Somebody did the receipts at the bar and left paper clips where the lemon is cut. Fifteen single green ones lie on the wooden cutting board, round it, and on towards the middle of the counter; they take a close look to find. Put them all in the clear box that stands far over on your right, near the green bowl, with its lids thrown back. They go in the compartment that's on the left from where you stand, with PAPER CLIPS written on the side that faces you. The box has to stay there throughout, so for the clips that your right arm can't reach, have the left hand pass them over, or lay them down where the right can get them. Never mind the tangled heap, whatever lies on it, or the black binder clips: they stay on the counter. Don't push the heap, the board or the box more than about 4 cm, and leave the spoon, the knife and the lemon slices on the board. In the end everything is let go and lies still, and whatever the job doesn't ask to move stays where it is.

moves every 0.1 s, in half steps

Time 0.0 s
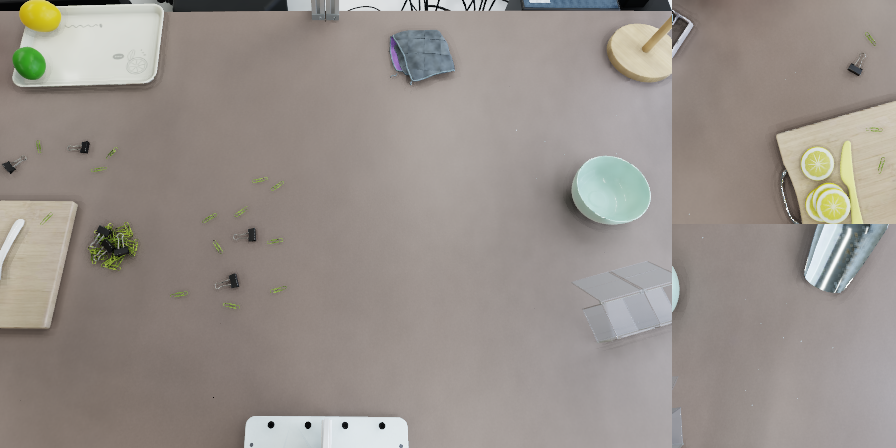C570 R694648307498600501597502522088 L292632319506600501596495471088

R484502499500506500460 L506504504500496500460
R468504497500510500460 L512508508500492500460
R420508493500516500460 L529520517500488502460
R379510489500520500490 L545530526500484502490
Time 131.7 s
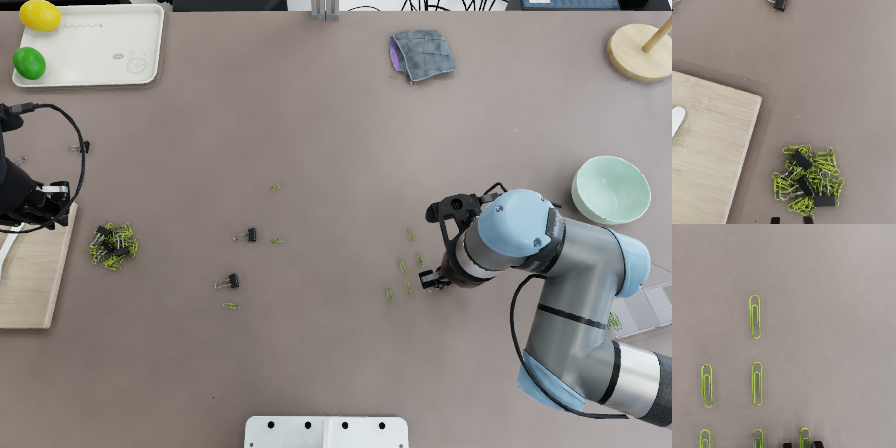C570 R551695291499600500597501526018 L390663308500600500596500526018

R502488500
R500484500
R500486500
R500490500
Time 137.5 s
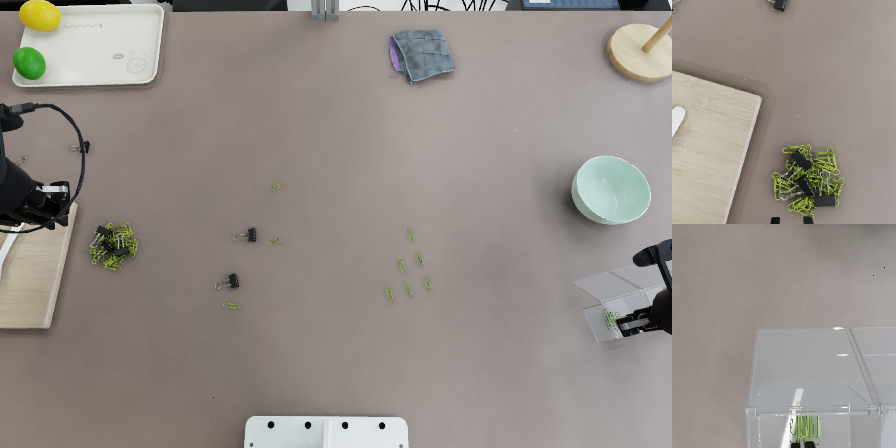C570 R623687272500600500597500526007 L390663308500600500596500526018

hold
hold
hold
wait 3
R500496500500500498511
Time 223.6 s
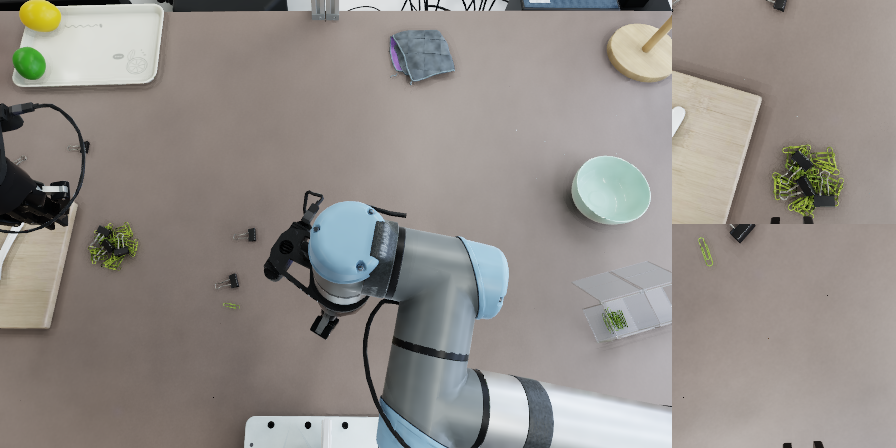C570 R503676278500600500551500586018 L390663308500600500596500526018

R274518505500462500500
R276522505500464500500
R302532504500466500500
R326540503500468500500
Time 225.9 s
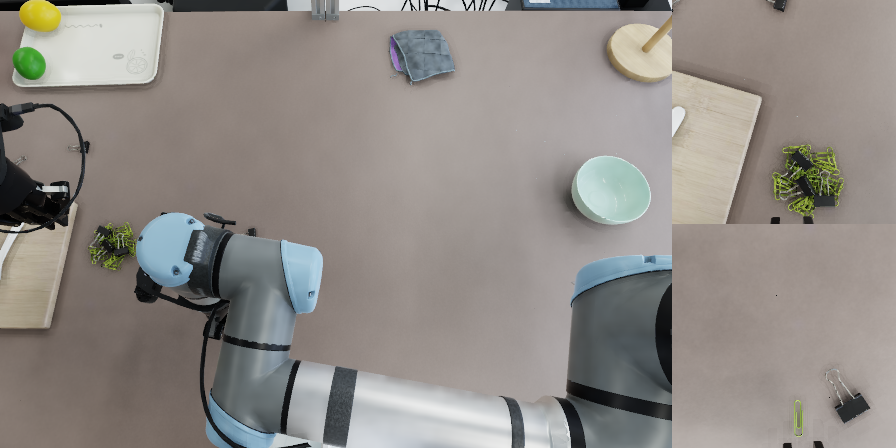C570 R457690280500600500523500597018 L390663308500600500596500526018

R480546505
R488536502
R494526502
R496518500
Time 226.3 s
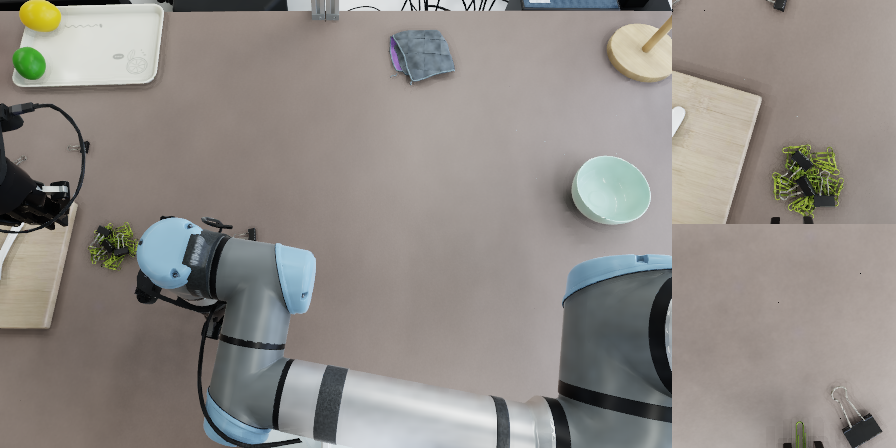C570 R455694280500600500523500597018 L390663308500600500596500526018

R498512500
R500506500
hold
hold
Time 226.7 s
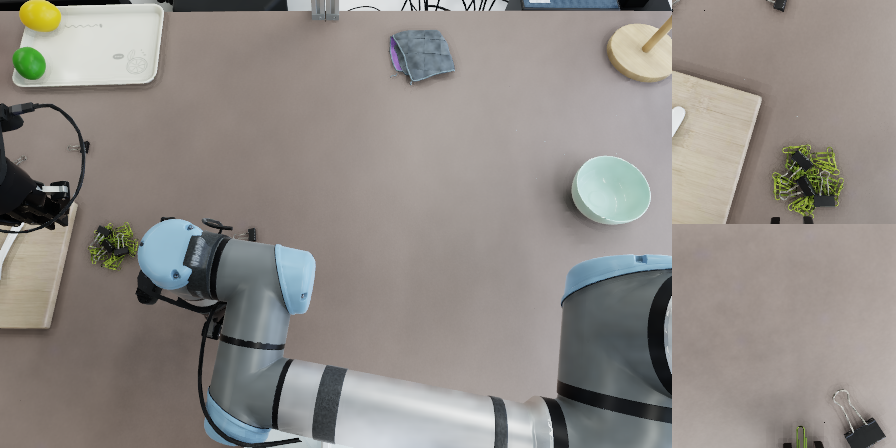C570 R455695280500600500523500597018 L390663308500600500596500526018

hold
R500502500
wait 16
R502502500500502500489
R502502500500502500489
R502502500500502500489
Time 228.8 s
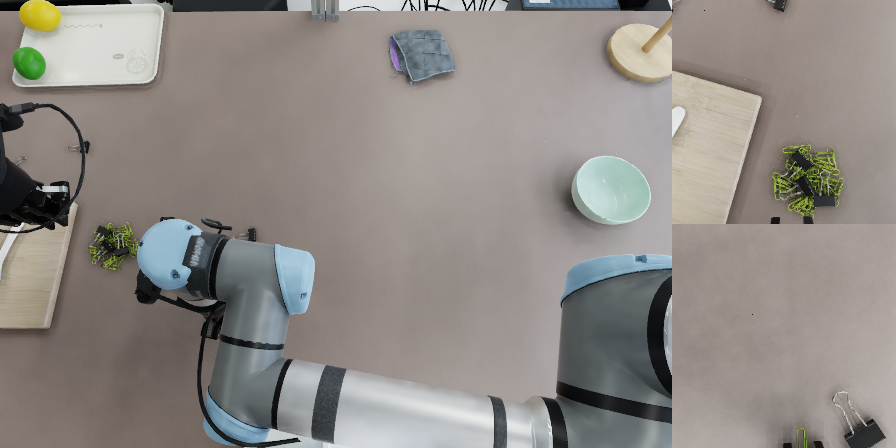C570 R455695280500600500523500597014 L390663308500600500596500526018

hold
R504480500
R504462500
R522424499500504500500
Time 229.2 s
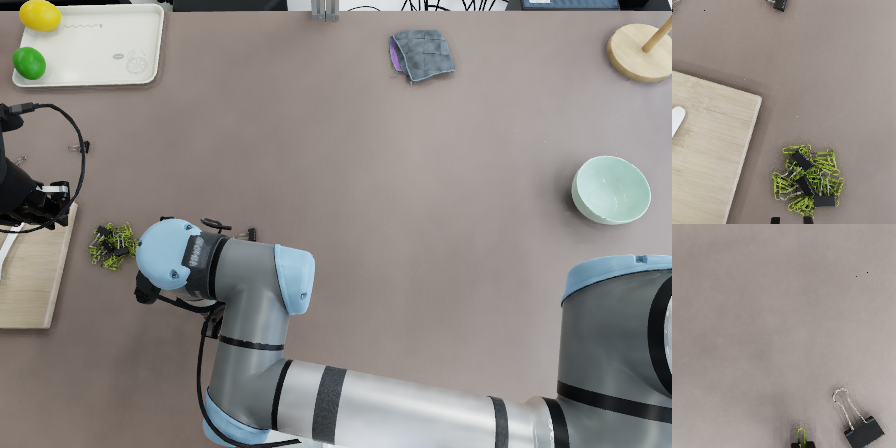C570 R455694280500600500523500597007 L390663308500600500596500526018

R540394498500510500500
R592388498500518500500
R640394496500524500500
R682418495500528500500
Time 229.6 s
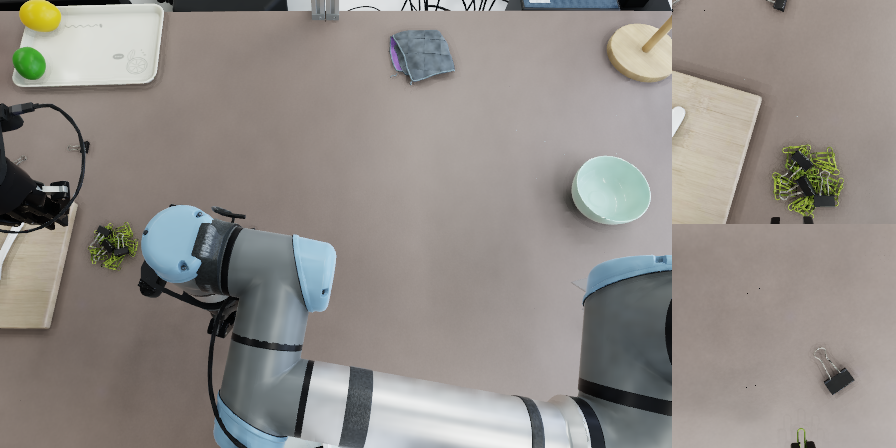C570 R464682279500600500529500596007 L390663308500600500596500526018

R710440491500532500500
R728458491500536500500
R736468490500538500500
R740474490500542500500
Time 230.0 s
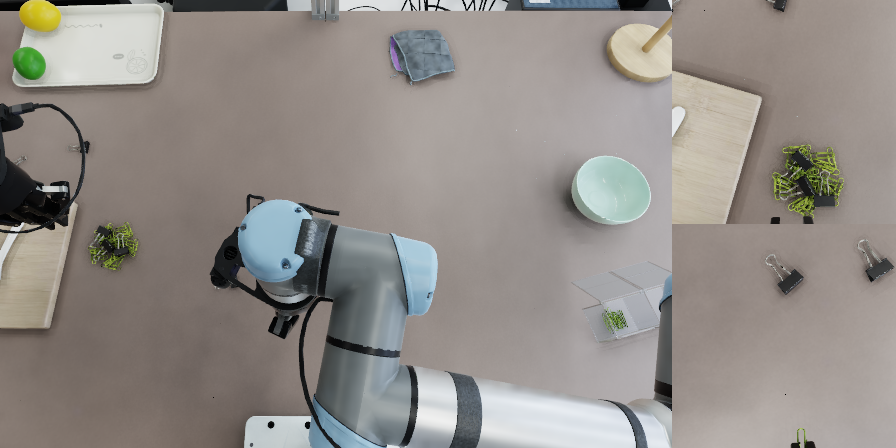C570 R490676278500600500543500591007 L390663308500600500596500526018

R740476490500544500500
R740478490500546500500
R740478488500546500500
R740478488502546500500
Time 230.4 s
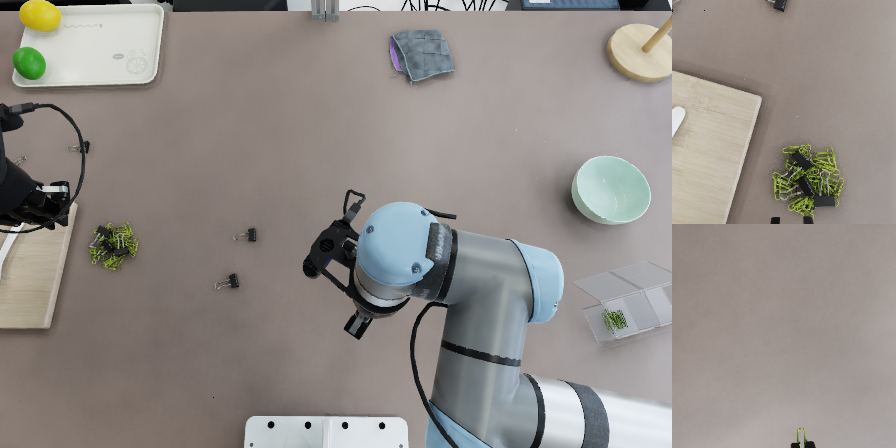C570 R519675277500600499559500581007 L390663308500600500596500526018

R740478488502548500500
R740478488502548500500
R738478488500548500500
R738478488500548502500
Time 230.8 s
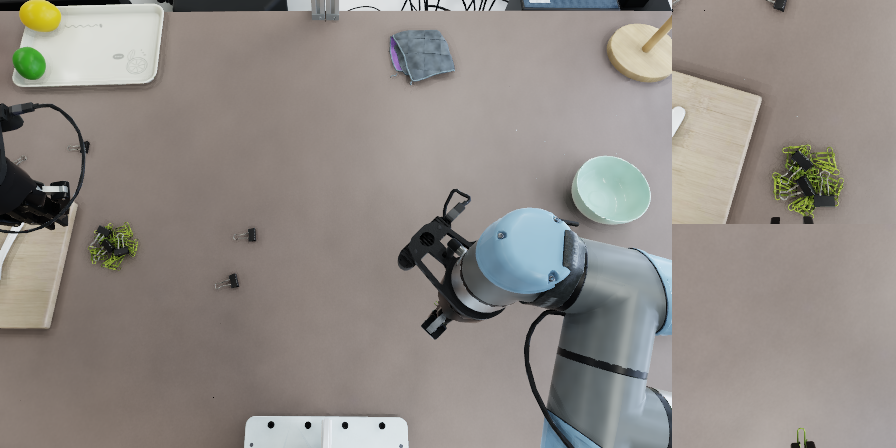C570 R547673275501600500573500568007 L390663308500600500596500526018

R738478488500548502500
R738478488500546502500
R738478488500546500500
R736478488500544500500
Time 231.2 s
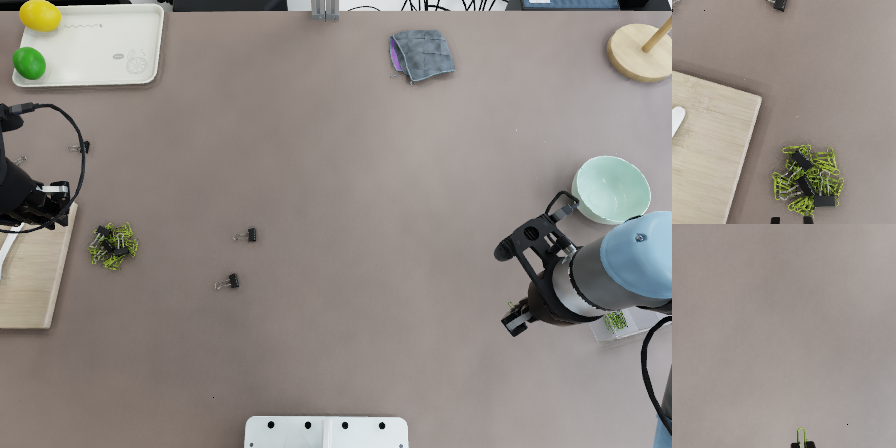C570 R576671274500600500585500552007 L390663308500600500596500526018

R736478486500542500500
R736482486500538500500
R734488486500536500500
R704518488500532502500
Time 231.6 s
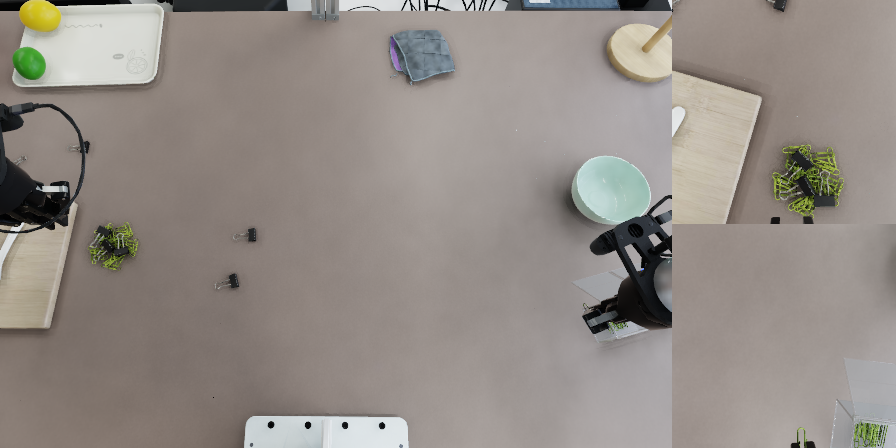C570 R601670273500600500592500539007 L390663308500600500596500526018

R676548489500530500500
R624582491500524500500
R580608495500516500500
R546602496502510500500
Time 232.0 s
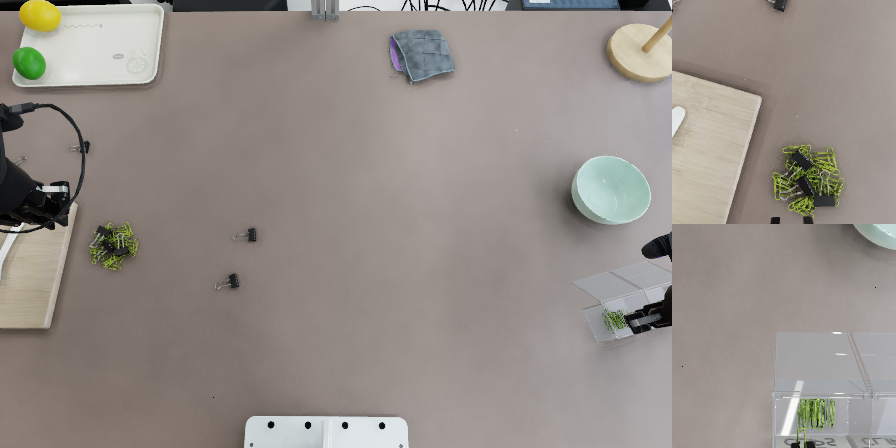C570 R621678272500600499596500528007 L390663308500600500596500526018

R524590497
R508560500
R502536500
R500518500
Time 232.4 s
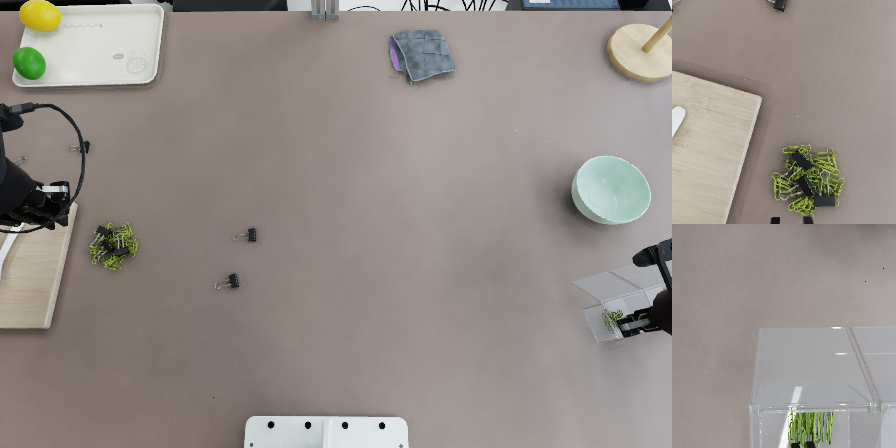C570 R623686272500600500596500526007 L390663308500600500596500526018

R498508500
hold
hold
hold
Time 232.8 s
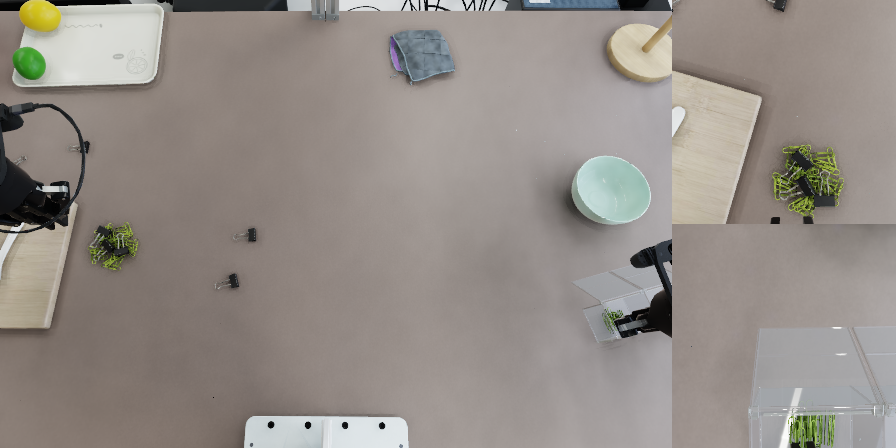C570 R623688272500600500597500526007 L390663308500600500596500526018

hold
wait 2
R500498500498500500511
R500496500498500500511
R500484500500500500511
